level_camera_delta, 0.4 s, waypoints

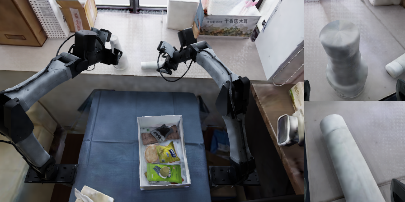R 61 690 655, -69 67 28, 29 -9 95, 90. L -174 588 628, 37 49 79, 92 -6 -39, 94. Camera 739, 1 85 53, 100 -2 0

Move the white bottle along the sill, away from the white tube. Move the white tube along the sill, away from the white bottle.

R484527513501503500499 L514523542500500499499
